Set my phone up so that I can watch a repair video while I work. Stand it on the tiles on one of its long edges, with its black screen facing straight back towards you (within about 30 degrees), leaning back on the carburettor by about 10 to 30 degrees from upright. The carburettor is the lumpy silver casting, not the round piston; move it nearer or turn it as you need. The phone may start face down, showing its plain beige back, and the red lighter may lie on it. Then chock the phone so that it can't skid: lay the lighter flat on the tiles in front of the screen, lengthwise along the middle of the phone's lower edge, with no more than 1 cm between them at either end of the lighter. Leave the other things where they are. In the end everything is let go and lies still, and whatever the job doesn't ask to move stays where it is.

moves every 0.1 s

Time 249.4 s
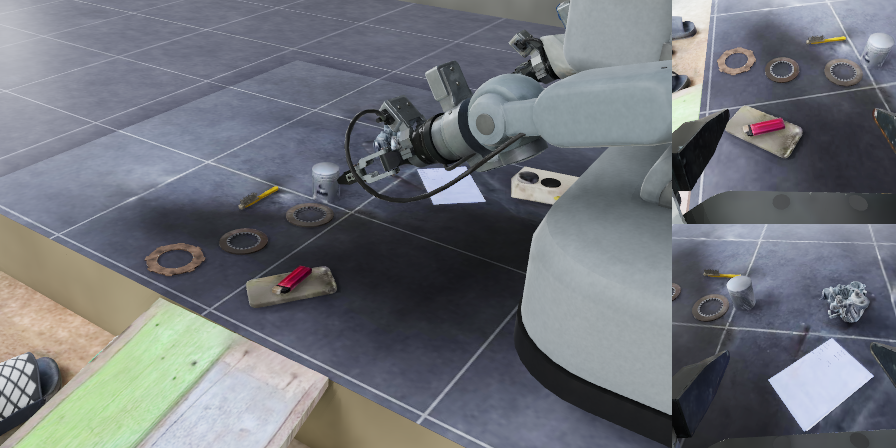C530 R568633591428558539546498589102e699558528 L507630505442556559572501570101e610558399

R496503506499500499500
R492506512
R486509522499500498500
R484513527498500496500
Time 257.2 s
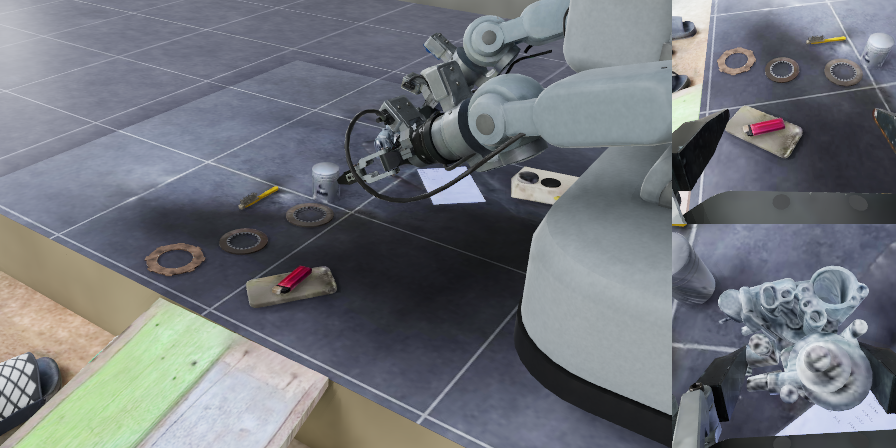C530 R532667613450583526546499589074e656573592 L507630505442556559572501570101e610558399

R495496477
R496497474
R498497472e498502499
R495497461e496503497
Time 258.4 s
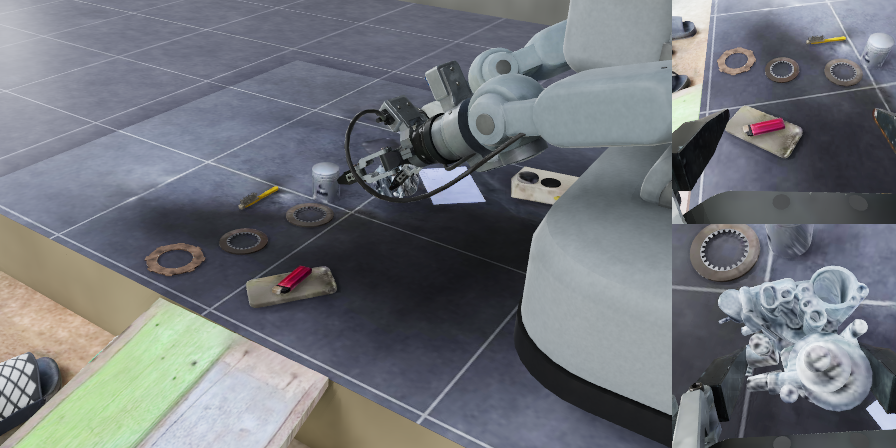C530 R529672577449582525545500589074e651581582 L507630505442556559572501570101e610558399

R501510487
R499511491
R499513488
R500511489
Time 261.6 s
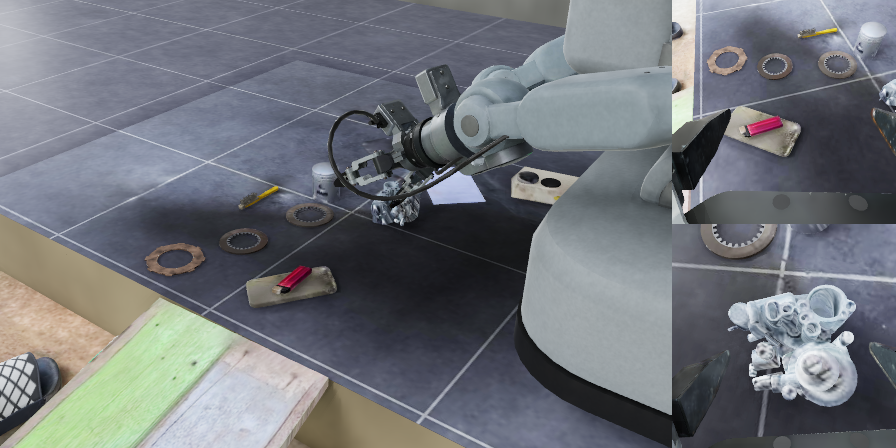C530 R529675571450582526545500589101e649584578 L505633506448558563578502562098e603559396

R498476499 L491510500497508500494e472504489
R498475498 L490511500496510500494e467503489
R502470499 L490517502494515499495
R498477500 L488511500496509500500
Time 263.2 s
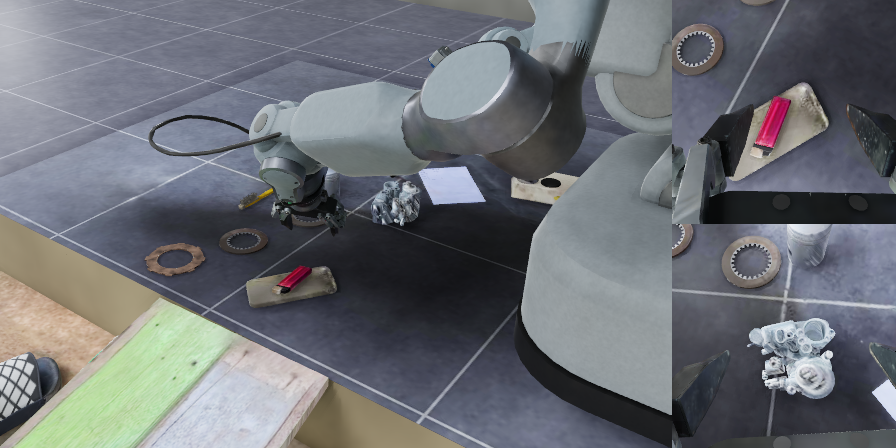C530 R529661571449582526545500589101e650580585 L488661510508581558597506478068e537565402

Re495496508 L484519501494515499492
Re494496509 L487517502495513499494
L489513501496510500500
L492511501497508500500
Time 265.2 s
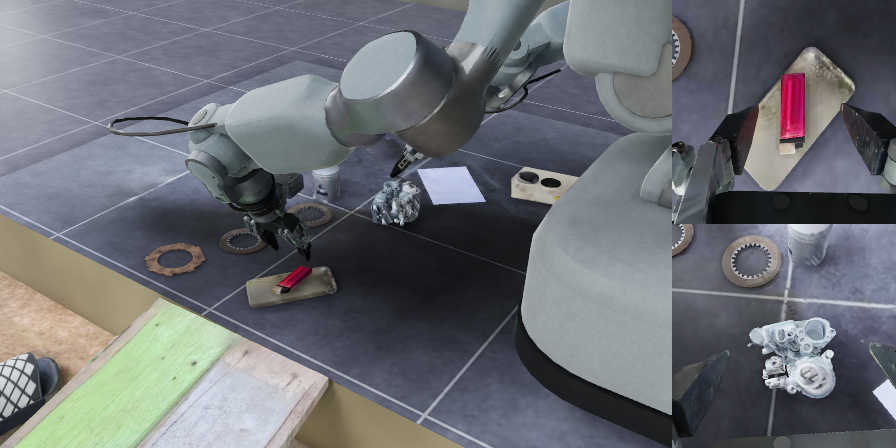C530 R529661571449582526545500589101e647578589 L481672511526587542586500449062e521569422

L499512501
L499518500
L498519499500501500500
L498517499
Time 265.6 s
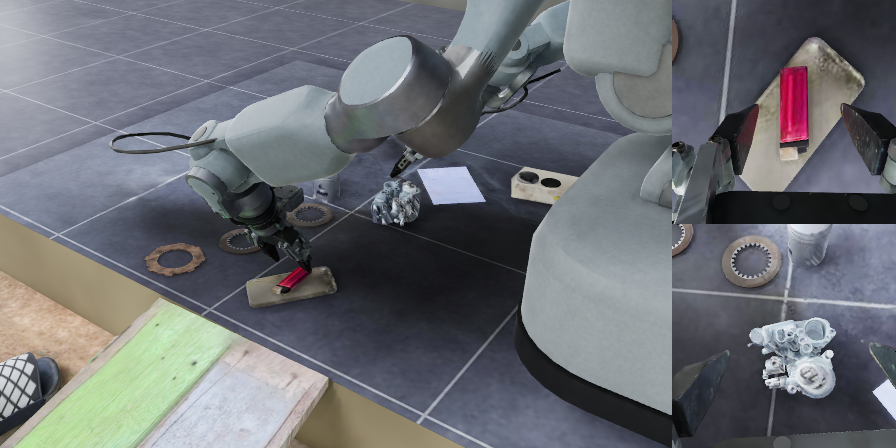C530 R529661571449582526545500589101e647578589 L481678511526587542585500447062e521571425

L497513499
L498511499
L498509499
L499508500
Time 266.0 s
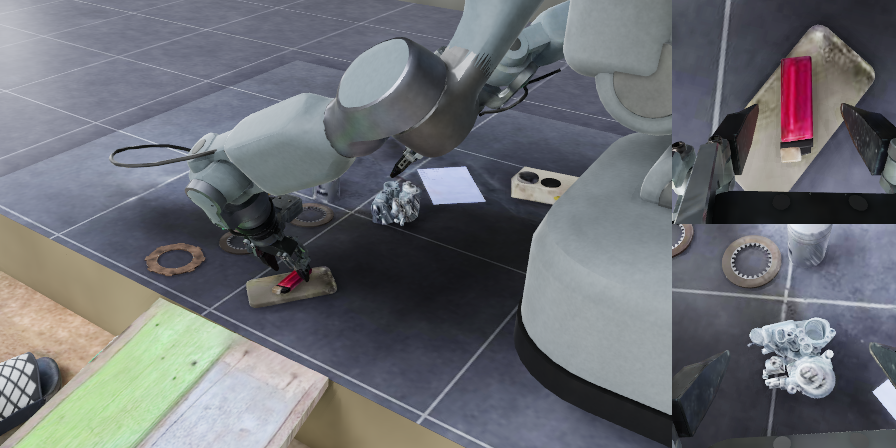C530 R529661571449582526545500589101e647578589 L480683511526587542585500447062e520572428

L499507500
L500506500
L499505500
L499505500
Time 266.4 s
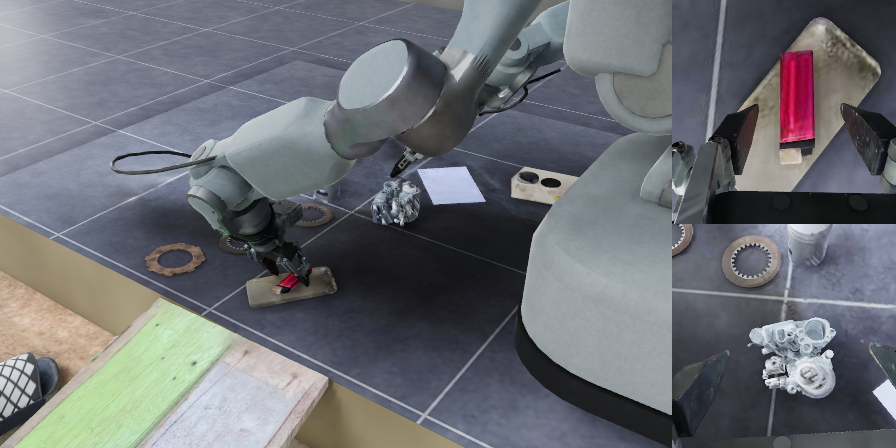C530 R529661571449582526545500589101e647578589 L480685511526587542585500447062e521573430

L499503500500499500460
L499501500500499500460
L499500500500500500460
L499500500500500500468
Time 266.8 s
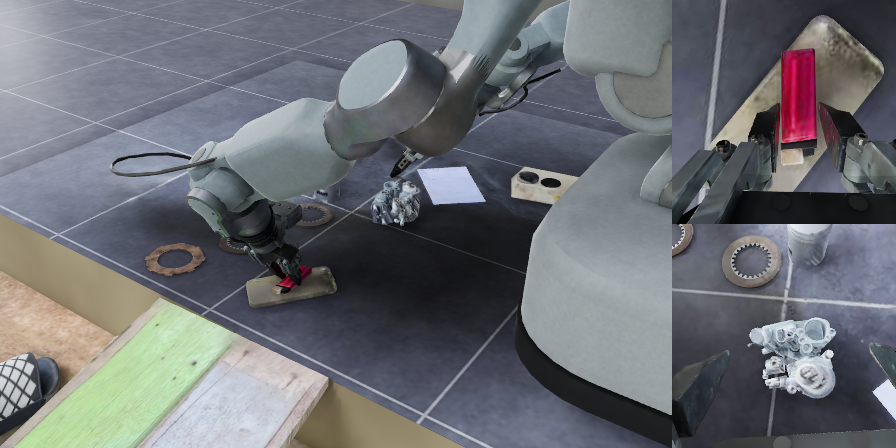C530 R529661571449582526545500589101e647578589 L480685511526587542585500448029e520573430

L500500500500500500472
L500500500500500500472
L500500500500500500472
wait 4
L501495501
L501490503
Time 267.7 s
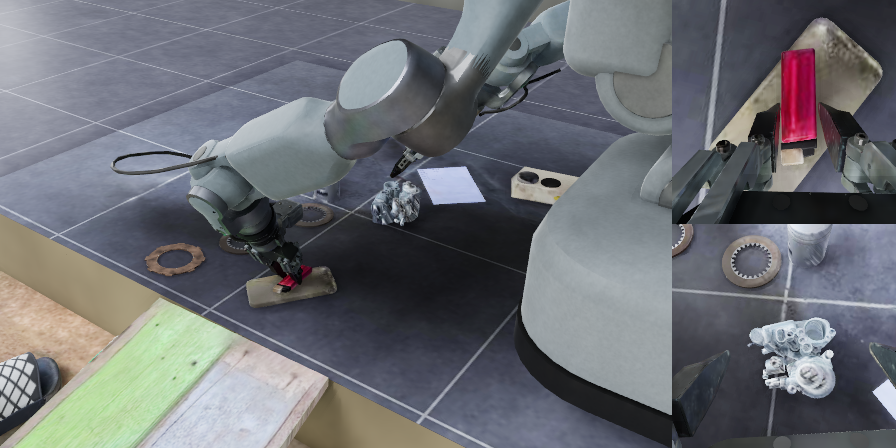C530 R529661571449582526545500589101e647578589 L480684511526587542585499448029e521573430

L504482513
L507477522
L511481532
L512488534
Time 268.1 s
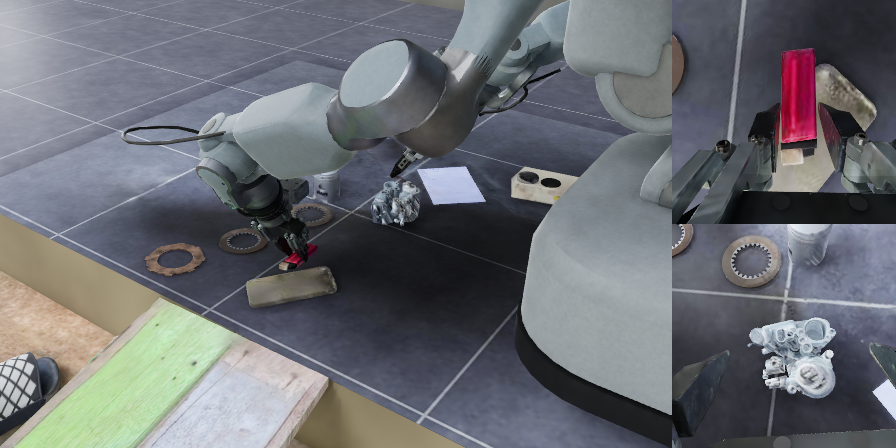C530 R529661571449582526545500589101e647578589 L483678520526587542586499448029e521573430

L513492534
L513497533
L513501533
L513503533
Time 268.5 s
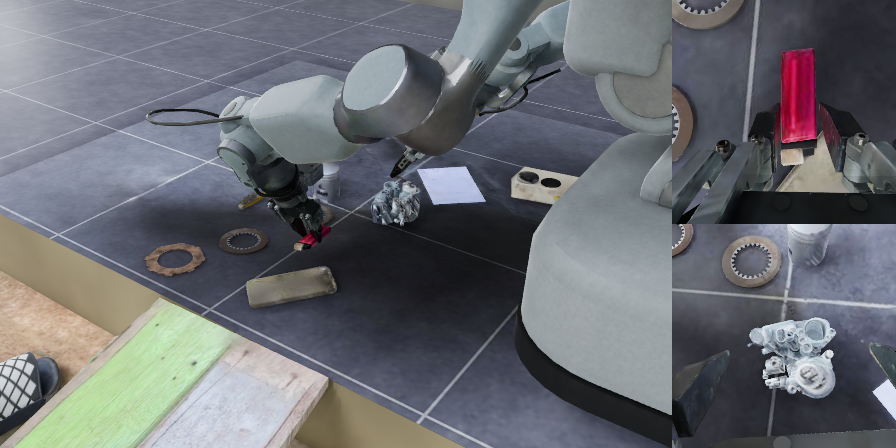C530 R529661571449582526545500589101e647578589 L488677532526587542585499448029e521576436

L510508528
L507512522
L506513516
L504511513
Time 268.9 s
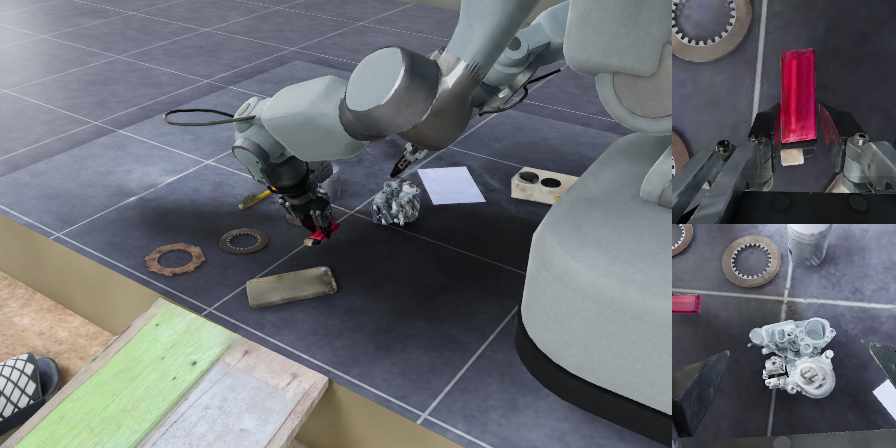C530 R529661571449582526545500589101e647578589 L492681543526587542585500448029e522579445

L501506507
L500506504
L499508503
L502508504
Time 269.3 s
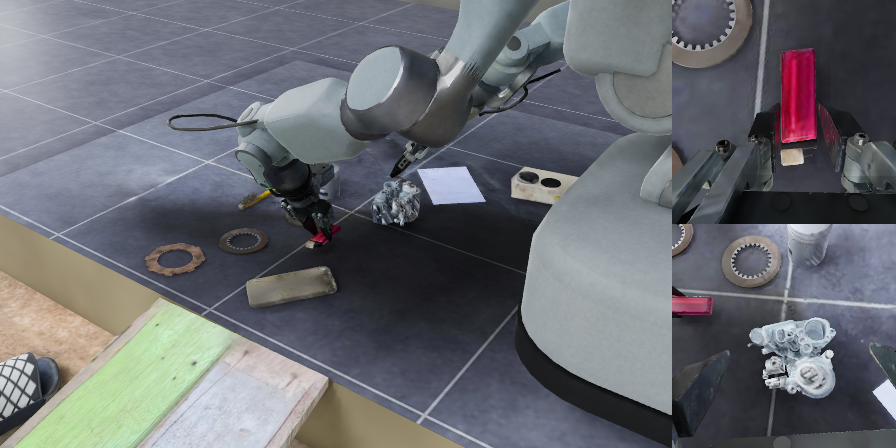C530 R529661571449582526545500589101e647578589 L493684545526587542585500448029e523579448

L501507503
L500507503
L500506503
L500505502
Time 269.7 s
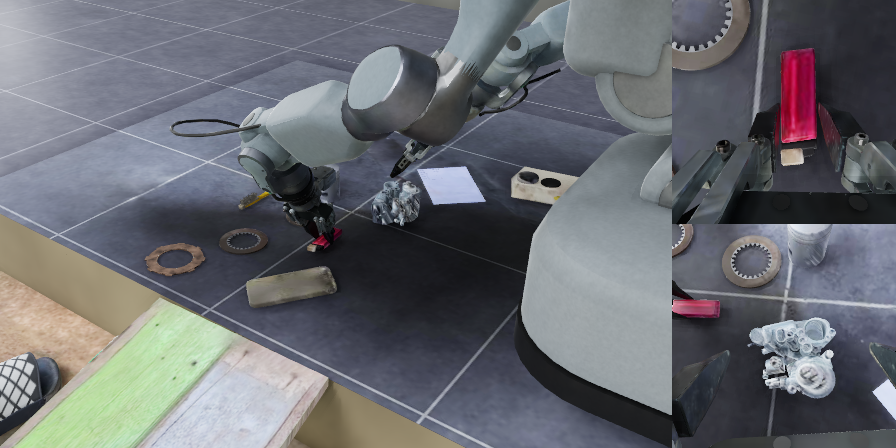C530 R529661571449582526545500589101e647578589 L494687546526587542585499448029e523580451

L499505500
L499504500
hold
hold
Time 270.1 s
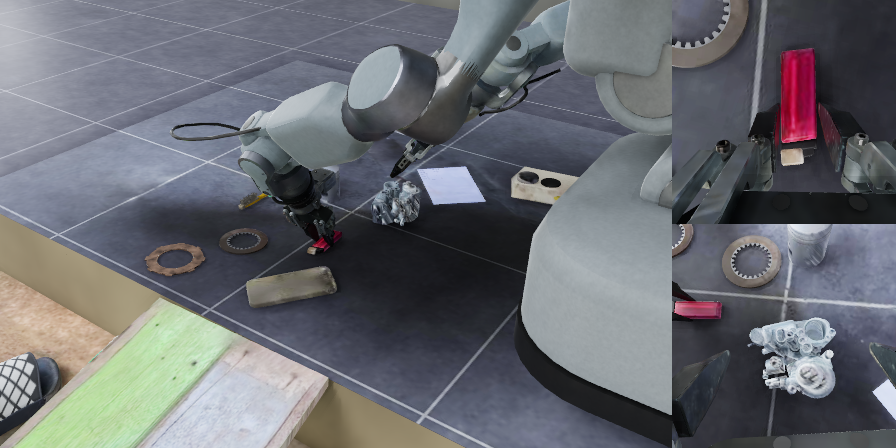C530 R529661571449582526545500589101e647578589 L494688546526587542585499448029e523580452

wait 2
L499499500500500500522
L500500500500500500522
L500500500500500500519
L500500500500500500506
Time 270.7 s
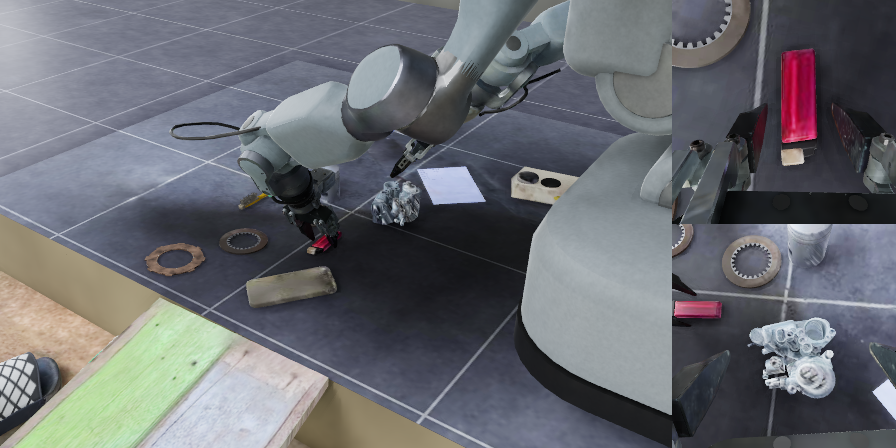C530 R529661571449582526545500589101e647578589 L493688546526587542585500448049e523580451

hold
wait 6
L500494500
L500489499
L497482493500503501511
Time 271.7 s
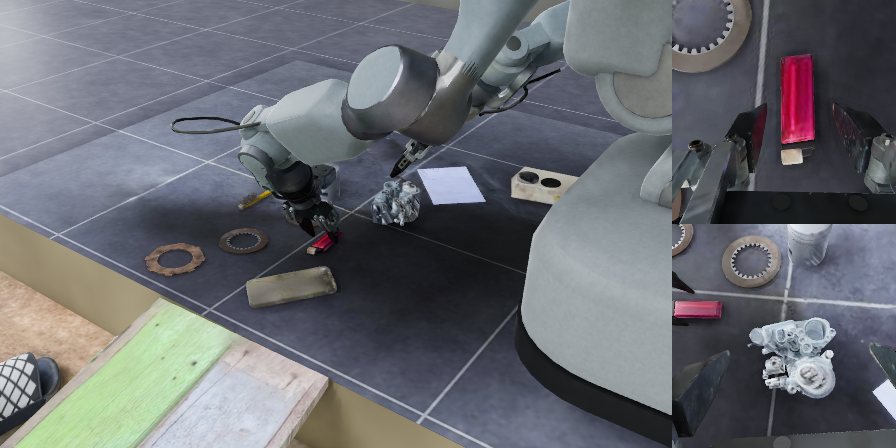C530 R529661571449582526545500589101e647578589 L494685546527587542585500447051e522579450

L495479488499506502511
L491483480498510504517
L490488475497514505512
L488492470496516505517
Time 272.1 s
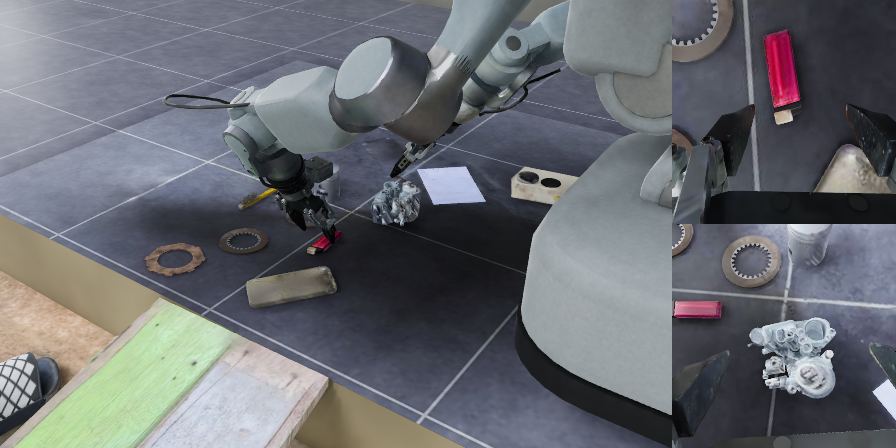C530 R529661571449582526545500589101e647578589 L491679537528590534575502434070e518576444

L488493470496516505512
L487494468495516505517
L487494467495517505511
L488493471496516505516
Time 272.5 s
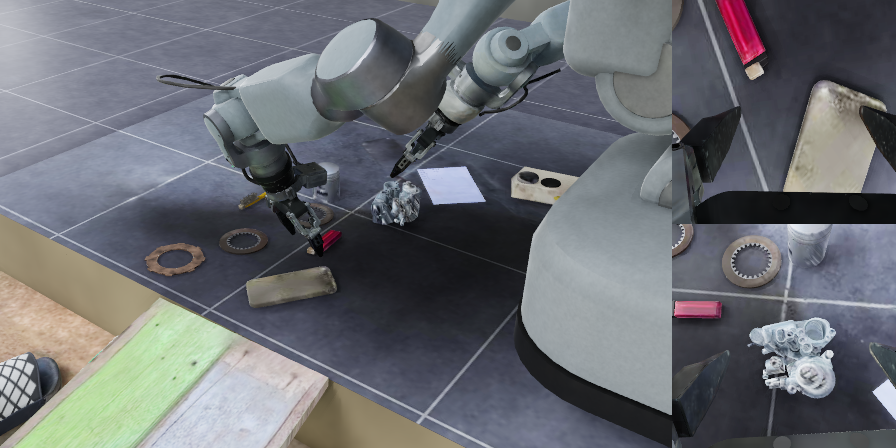C530 R529661571449582526545500589101e647578589 L486677524529593521556502417088e513571441

L490494474497513505511
L493496481498510503507
L494497484498508502506
L494497486498507503500e491489494
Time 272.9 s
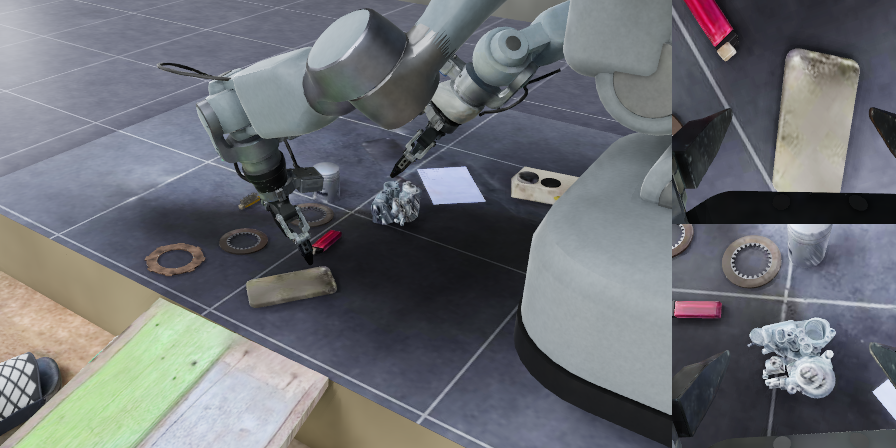C530 R529661571449582526545500589101e647578589 L483675516527595514544501410099e511568438

L494498486498506502500e491489493
L496498490499505502500
L497498492499504501500
L498499493499503501500
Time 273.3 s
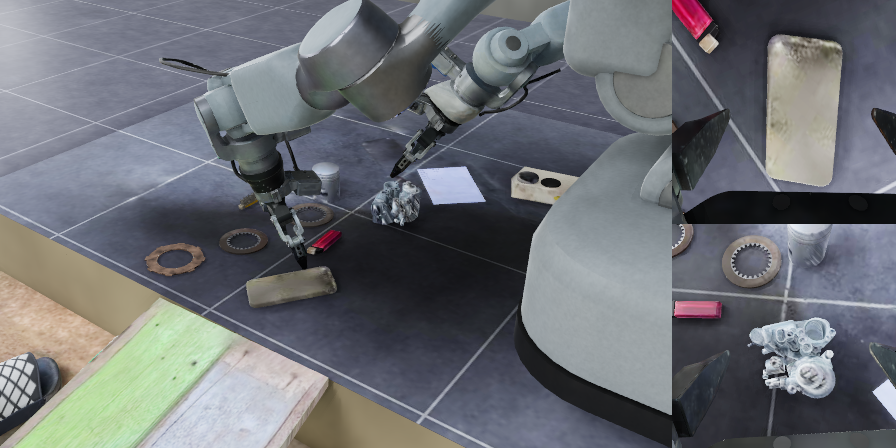C530 R529661571449582526545500589101e647578589 L482675513526596511537501407100e509565436

L497499494499502501500
L497498492499503501500
L496498491499504501500e493491496
L497499494e493491497
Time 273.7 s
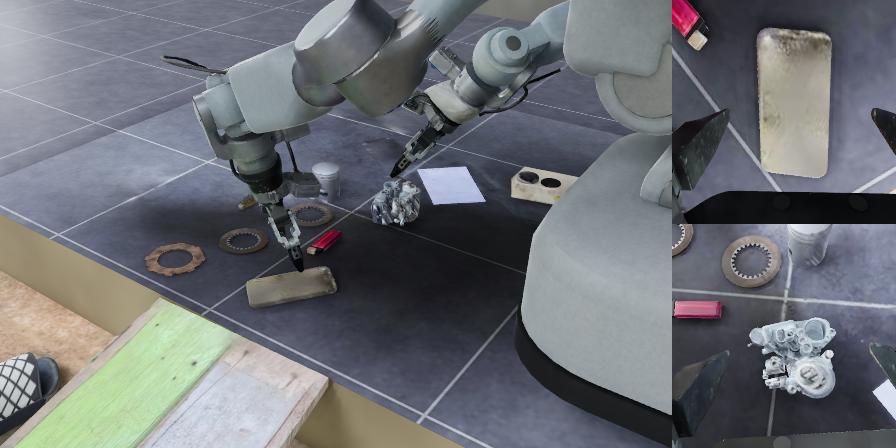C530 R529661571449582526545500589101e647578589 L481674510525597509533500406100e508564435

L498499497
hold
hold
hold
L498506500
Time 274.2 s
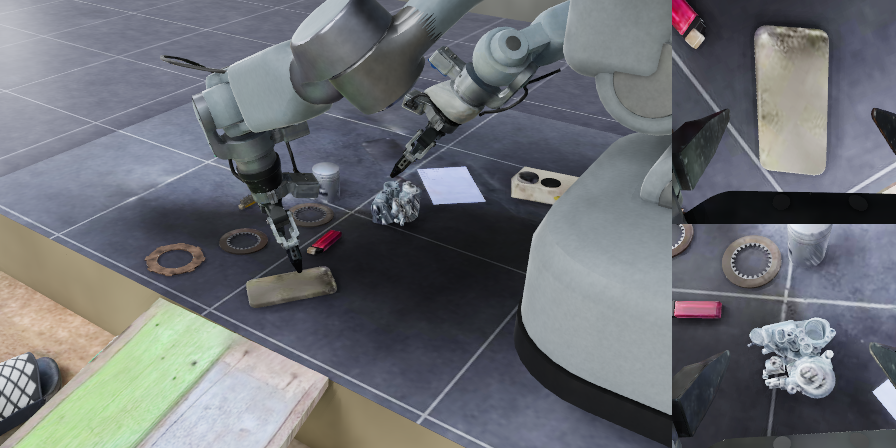C530 R529661571449582526545500589101e647578589 L480675510525597508533500405100e507563436

L497512501
L498519501
L498520500
L498518499
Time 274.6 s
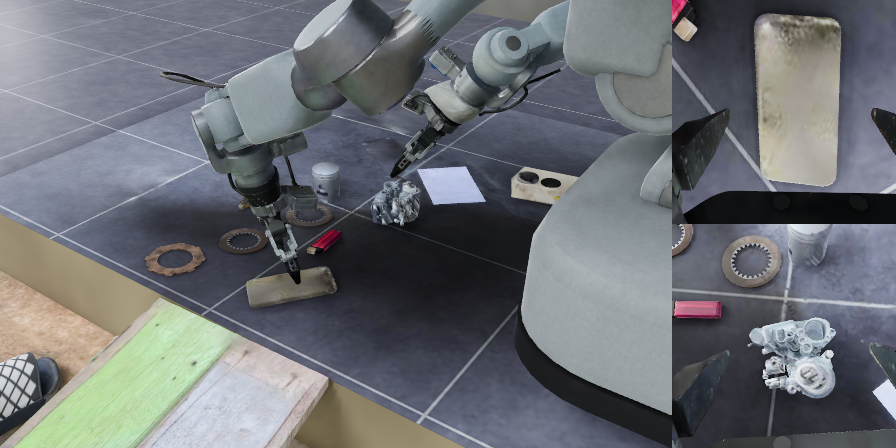C530 R529661571449582526545500589101e647578589 L480681510525596509533500405100e507565440

L498514499
L499511500
L499510499
L500509499
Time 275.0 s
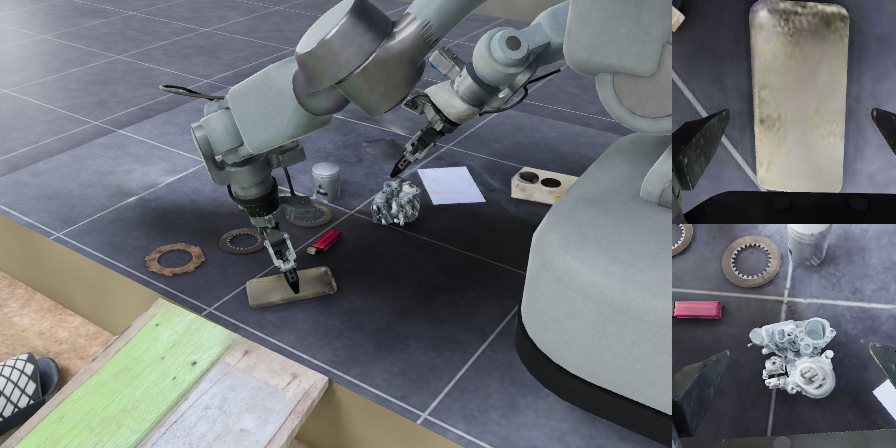C530 R529661571449582526545500589101e647578589 L479686510525597509533500406100e508566443

L500508499
L500508500
L500507500
L500505500
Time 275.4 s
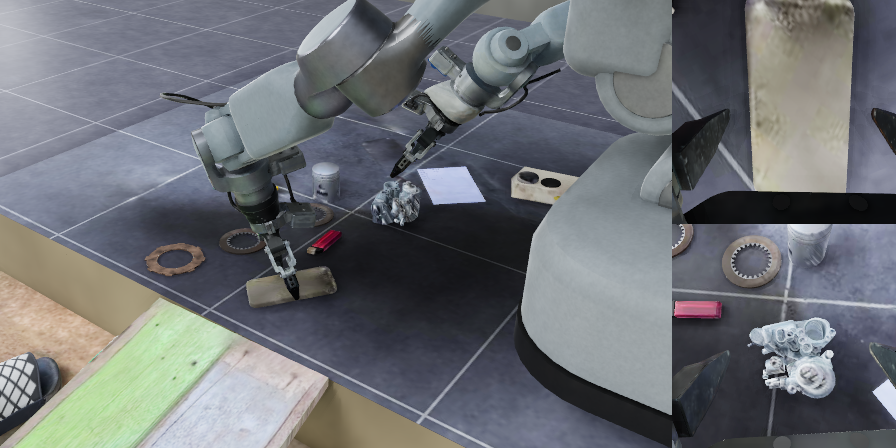C530 R529661571449582526545500589101e647578589 L479688510525597509533500406100e508567444

L500503500500499500460
L500501500500499500460
L501501500500500500460
L501501500500500500460
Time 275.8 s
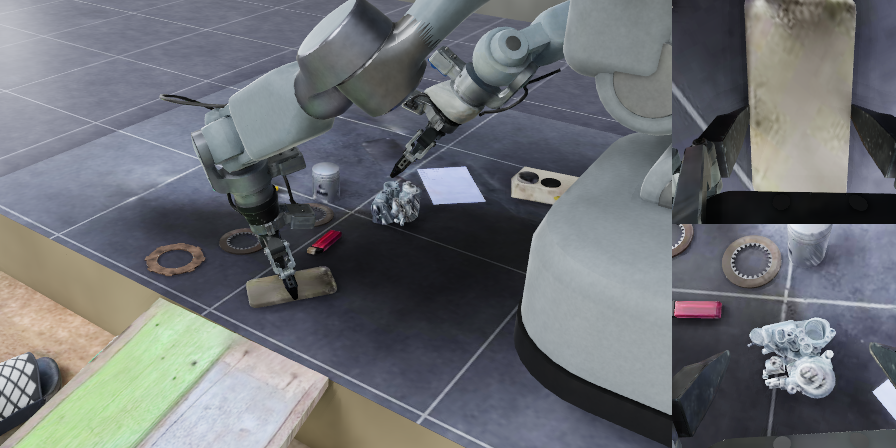C530 R529661571449582526545500589101e647578589 L479689510525597509533500406073e508567445

L501501500500500500460
L501501500500500500460
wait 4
R500499499502498501500
R501498499505496501500
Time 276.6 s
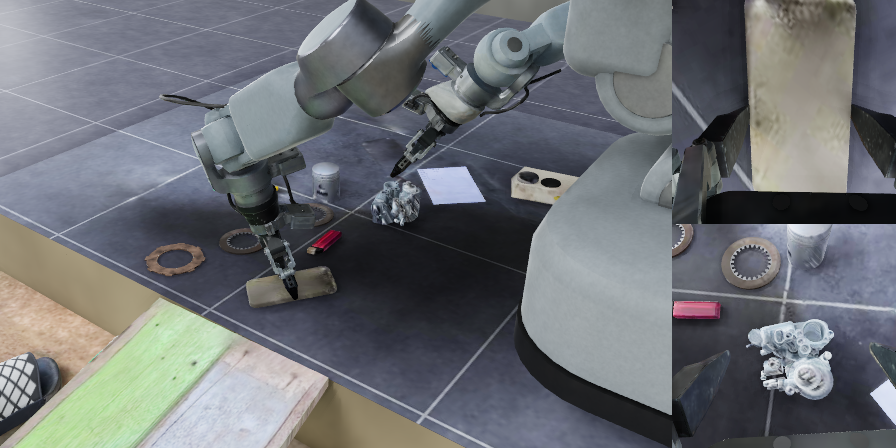C530 R529660571448581527544498590101e648578589 L479689510525597509533500406073e508567445

R502496496508492501494
R502493495511489502494
R503493495513487503491
R504493493513486502494
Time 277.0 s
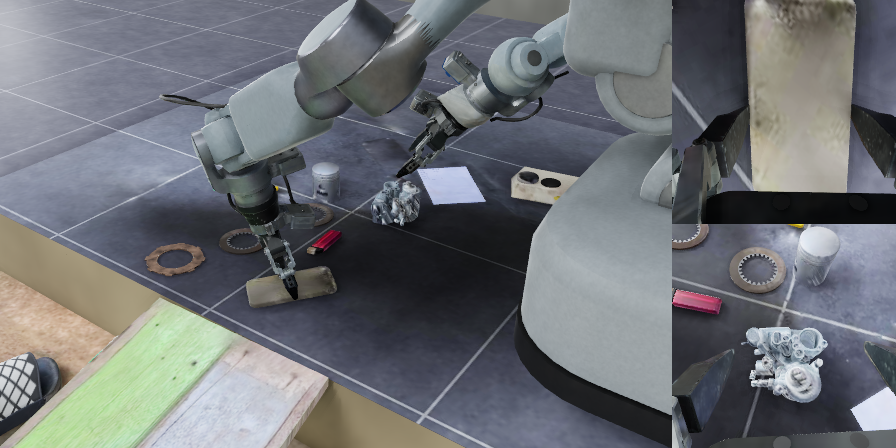C530 R530658570441574532530483594094e649576592 L479689510525597509533500406073e508567445

R504493493513487502493
R502492493513487503500
R504494493513486502494
R504494494513486502495
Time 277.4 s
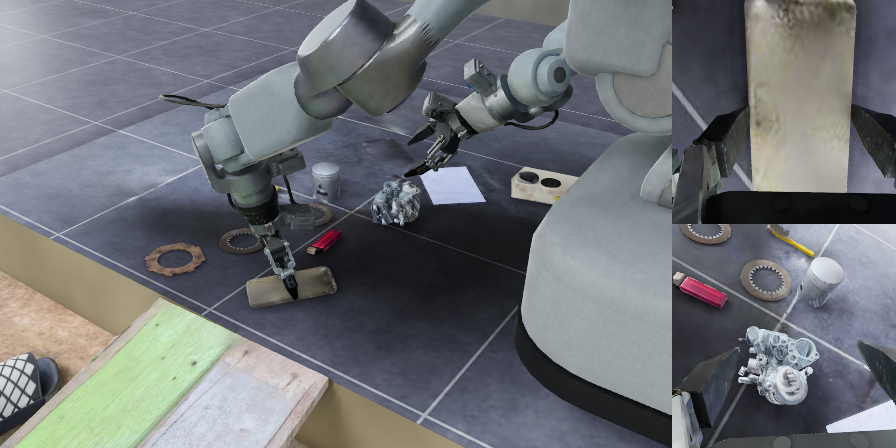C530 R531655568433566534515468593088e649573595 L479689510525597509533500406073e508567445

R504493494513486502493
R504494494513486502495
R504494495513487503494
R504494495514487502500
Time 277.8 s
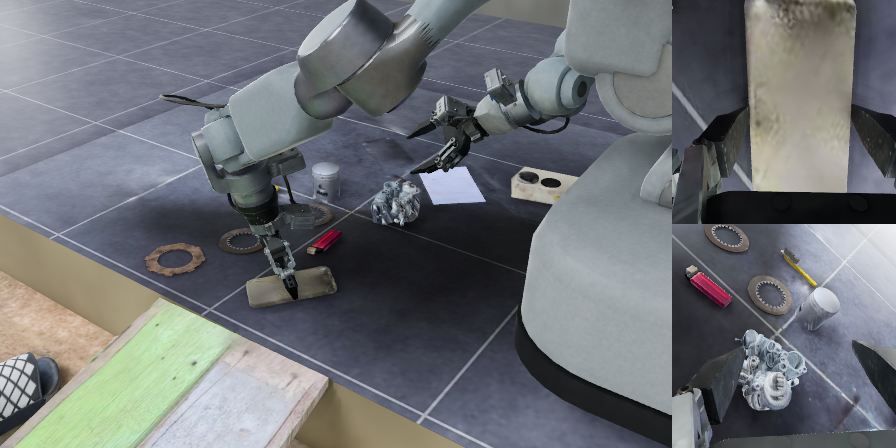C530 R532651566423555531497447585080e649569600 L479689510525597509533500406073e508567445

R505495496514487502493
R504494496514487502495
R505495496514487502493
R504495495513486502495
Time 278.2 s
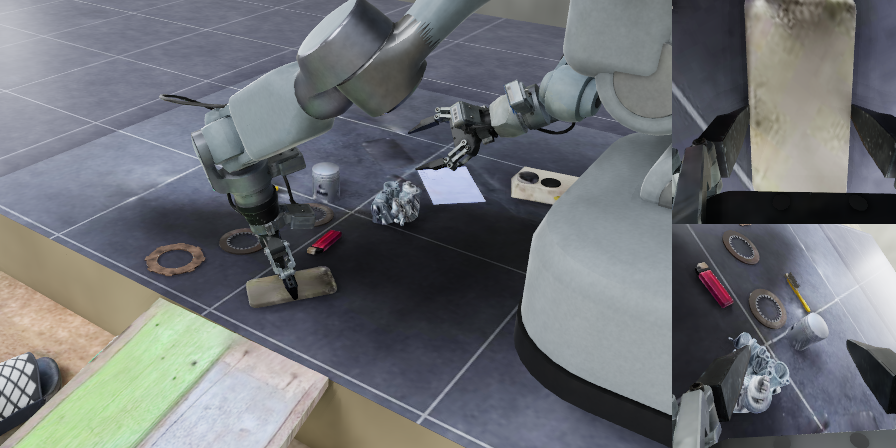C530 R533647564415546526484431571073e649566603 L479689510525597509533500406073e508567445

R504496496514486502493
R504495498514487502500
R504495496514487502494
R504494497514487502500
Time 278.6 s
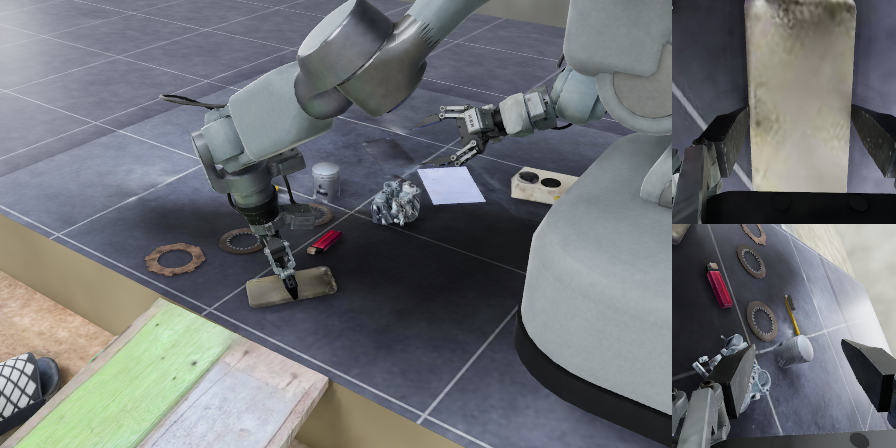C530 R535644562409538517475418551066e647561608 L479689510525597509533500406073e508567444

R505495497514487502494 L501495501
R505495497514487502495 L501489501
R504496497514487502493 L506478506501497499490
R503495497513488502495 L510469511502494498490
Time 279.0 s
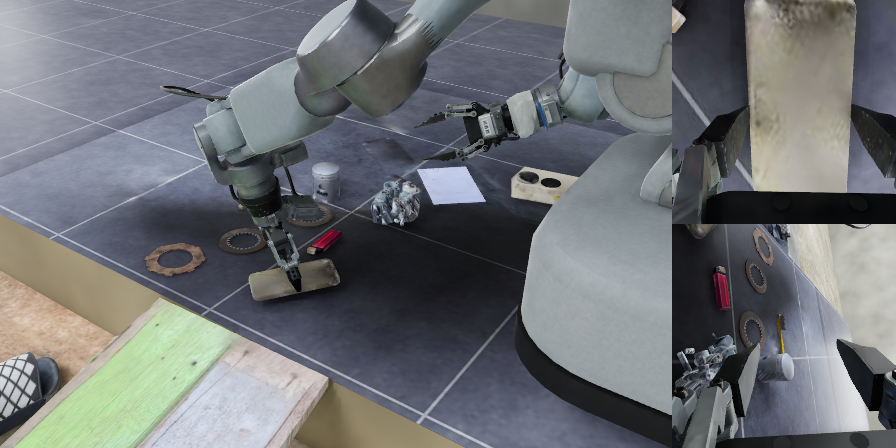C530 R536641560405532506471408528059e646557612 L481683511525596509537499407073e508566441

R502497500508493501500 L508477510502496498490
R502498499507494501495 L512481514503495497490
R502496497509491501500 L518479516503491496490
R503497499510491501500e505492504 L521476518503490496490
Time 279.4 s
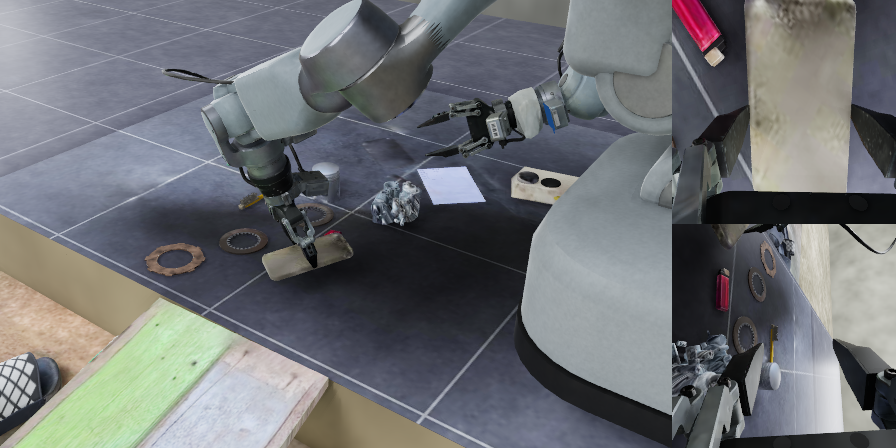C530 R537640558404530498470405513054e645553614 L487675516528595515547500412073e510566436

R503496500510492502500e507493503 L522476520504490496490
R503497499509492502500 L523477521504490495490
R503497498509491501500 L523477520504489495490
R502496499510492501493 L523476520504489495490e503497487
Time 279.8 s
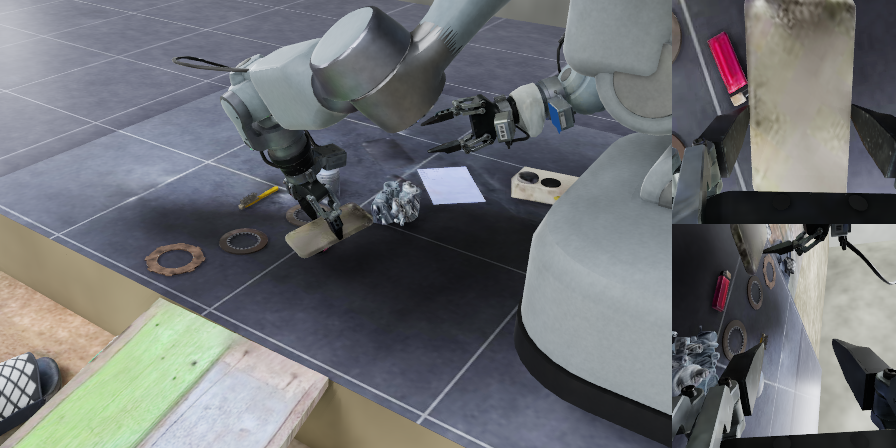C530 R538638558404528490473404496053e646550616 L497667525532591525561500421073e512566431

R502495499509492502493 L522476520504489495490e503497487
R502495496509491502495e506493503 L522477520504490496490
R502497498509492501500e508493502 L524477520504490495490
R502497500507493501500 L524476520504489495490
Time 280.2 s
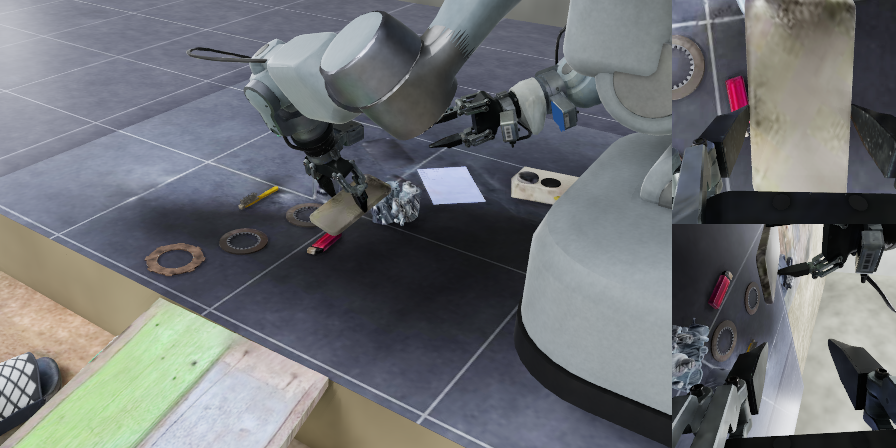C530 R540636556405527482476405480048e647547618 L506658533533588535574499432073e515567426

R502495497507493502500 L522477520504489496490
R500497500505496501500 L514485512503495497490
R500499499 L512486511503496497490
R500499499501498500500e510501497 L512485512502493497490
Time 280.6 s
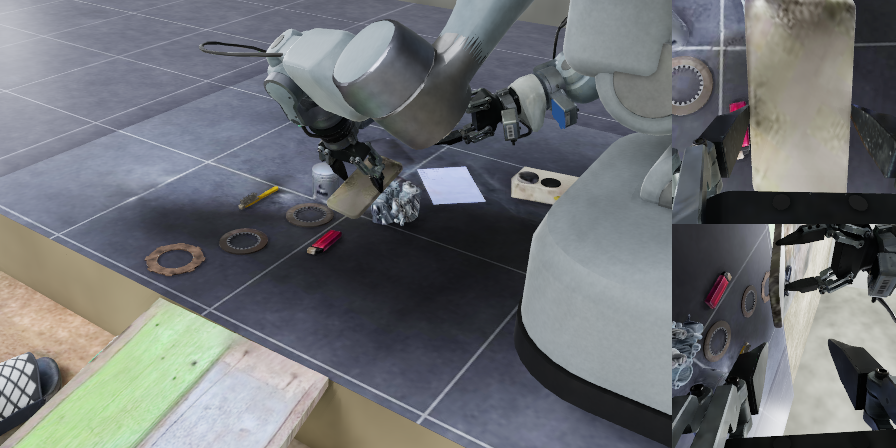C530 R540635556406527478479406474048e647545619 L512652538533585541581498441073e518568424

R501499499502498500500e511501497 L514485512502494498490
L512487511503496498490
R500499499501499501500 L510489510503496498490
R499498498 L507492507502497498490
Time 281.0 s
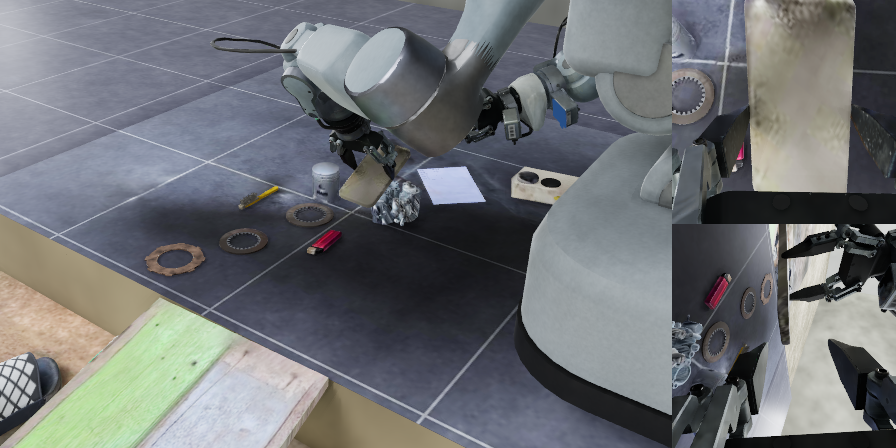C530 R540635556406527478480406472048e649545618 L516649541532583546584497447073e520569422

L506492506501498499490
Re510502496 L504493506501498499490
Re512503495 L505492507502498499490
R502501501 L505493506501498499490
